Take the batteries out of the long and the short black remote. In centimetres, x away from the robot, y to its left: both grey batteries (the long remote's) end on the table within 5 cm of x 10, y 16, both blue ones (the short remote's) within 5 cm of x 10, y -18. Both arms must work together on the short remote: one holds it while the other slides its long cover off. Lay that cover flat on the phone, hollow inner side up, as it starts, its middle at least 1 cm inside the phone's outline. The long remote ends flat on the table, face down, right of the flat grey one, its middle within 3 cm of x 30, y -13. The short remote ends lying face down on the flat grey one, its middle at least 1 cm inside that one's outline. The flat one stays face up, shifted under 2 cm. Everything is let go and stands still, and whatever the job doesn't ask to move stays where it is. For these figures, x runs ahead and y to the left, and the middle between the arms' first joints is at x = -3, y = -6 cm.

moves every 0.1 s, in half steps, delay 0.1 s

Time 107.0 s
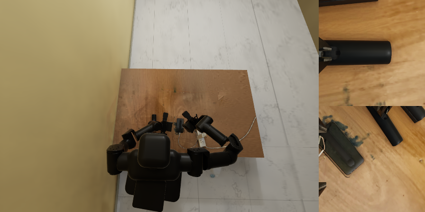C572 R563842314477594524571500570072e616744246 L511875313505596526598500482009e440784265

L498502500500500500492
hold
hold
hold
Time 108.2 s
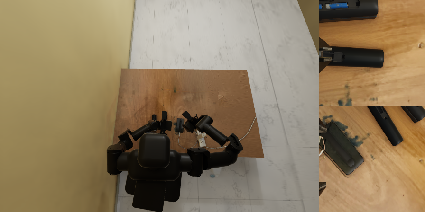C572 R563842314477594524571500570072e616744246 L505860311501596527600501492009e431786261

L449496456498464496492e448510454
L468498469500478498492
L470500465498478498492
L456498465500468498492
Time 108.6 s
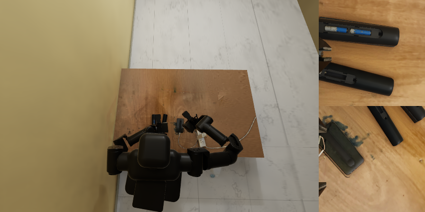C572 R563842314477594524571500570072e616744246 L496860305497596526599500513009e423788252

L462502470498476498492
L466500468498478498492
L454496467500468498492
L462502470498476498492
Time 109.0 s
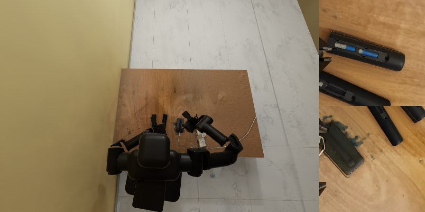C572 R563842314477594524571500570072e616744246 L486860298491596525594500533009e418789243

L466502470498476498492
L454498467500468498492
L464502468498478498492
L464502468498476498492
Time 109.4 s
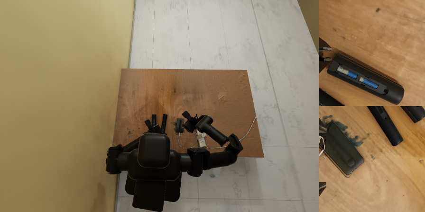C572 R563842314477594524571500570072e616744246 L477861292487597522587501549009e414788234

L454498467500466498492
L462502470498476498492
L464502470498478498492
L452500465500468498492
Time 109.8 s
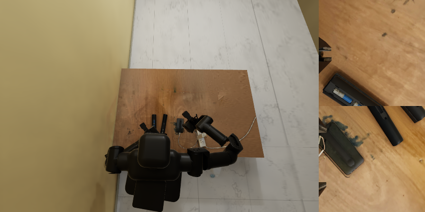C572 R563842314477594524571500570072e616744246 L469861287484597520576500564009e411787226

L464502470500476498492
L466500470498476498492e498490452
L454498467500468498492e499488442
L465502472500476498492
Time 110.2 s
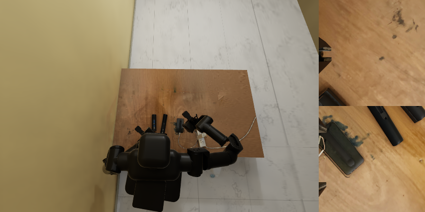C572 R563842314477594524571500570072e616744246 L459862281480597516562500579008e409785217

L465502472500476496492
L452500467500466496492
L463502472498476498492
L466502470498476498492e507488459
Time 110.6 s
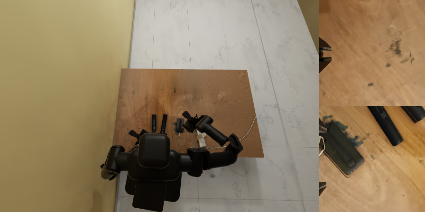C572 R563842314477594524571500570072e616744246 L451862275478597512547500588008e409782209

L454500465500466498492e510482448
L464502470498474498492
L465502474500476498492
L454500469500468498492
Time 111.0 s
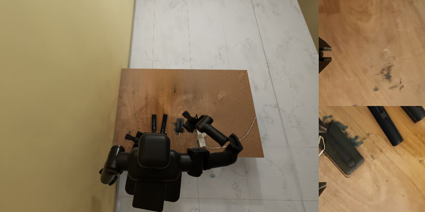C572 R563842314477594524571500570072e616744246 L442863270476597508530499595008e409779202

L467502472498476498492
L476516481500480498492e517492474
L475530479500478496492e523494475
L479524478498484498492
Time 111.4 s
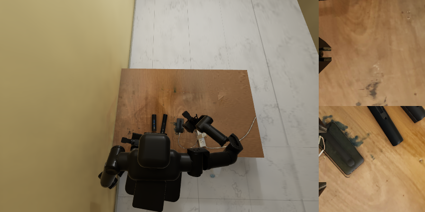C572 R563842314477594524571500570072e616744246 L435866265476597504514499599008e411777197

L493528491498494498492
L504534500
L502536498
L504530502
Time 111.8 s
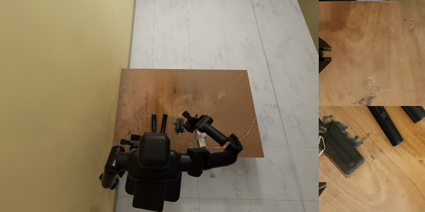C572 R563842314477594524571500570072e616744246 L433872263475597503512500599008e413778197

L506524501500498498492
L506518501
L506514501
L506514501
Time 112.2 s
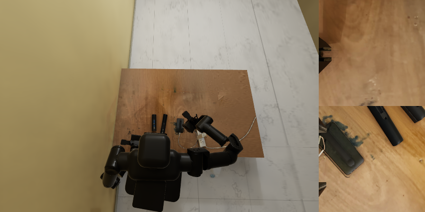C572 R563842314477594524571500570072e616744246 L433875263475597502511500599008e414779198

L506516501
L506516501
L506512503e496506515
L506506503e493504513
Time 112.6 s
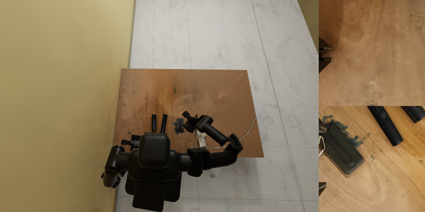C572 R563842314477594524571500570072e616744246 L433878263476597502511500599009e414779198

L506502501
L506502499
L506502499
L506502499
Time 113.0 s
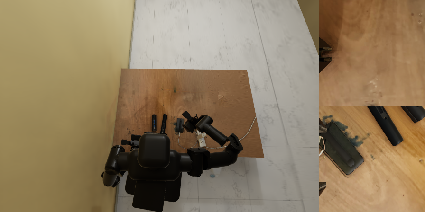C572 R563842314477594524571500570072e616744246 L433878264476597502511500599009e414780199

L504500500
hold
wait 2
L500500500500500500514
L500500500500500500512
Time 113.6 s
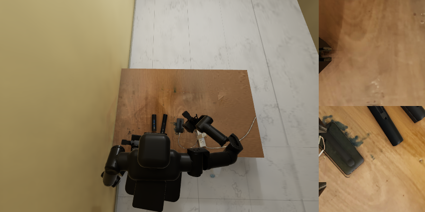C572 R563842314477594524571500570072e616744246 L433878264476597502511500599010e413779199

L500456502500500502510
L500412502
L519416510504510498500
L534440512502520498500
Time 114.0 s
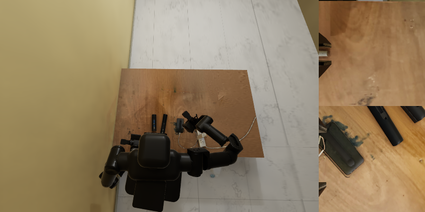C572 R563842314477594524571500570072e616744246 L434866265476597503513500599020e411778198

L550470514498530498500
L561490523500536498500
L563498525500540498500
L561502523498540498500e512516521
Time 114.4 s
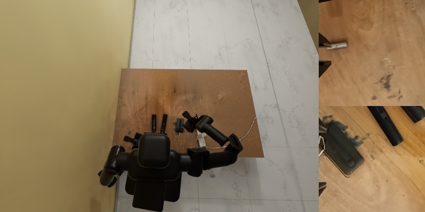C572 R563842314477594524571500570072e616744246 L445863268478597508536501593020e409779201

L559502523500540500500e516516520
L561500523500538500500
L561500523498538498500
L563500525498538498500
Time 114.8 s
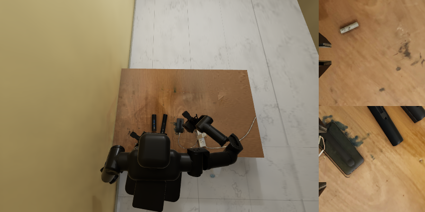C572 R563842314477594524571500570072e616744246 L458863272482598512561501579020e410782207

L561500525500538498500
L563502523500540498500
L565500523500540498500e526518533
L565500525500538498500e530518535
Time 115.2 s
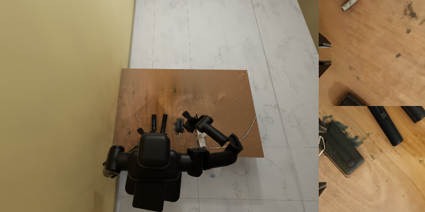C572 R563842314477594524571500570072e616744246 L470863276487598516581502558020e412785216

L563500525500538498500
L560500527500538500500
L565500525498540500500
L565500525498540498500
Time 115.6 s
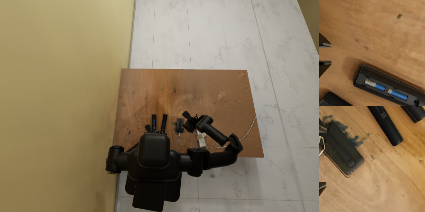C572 R563842314477594524571500570072e616744246 L483864281492598517594501534020e417788225

L561500525500538498500
L561500525500538498500
L559500523500536500500
L551500520500530500500
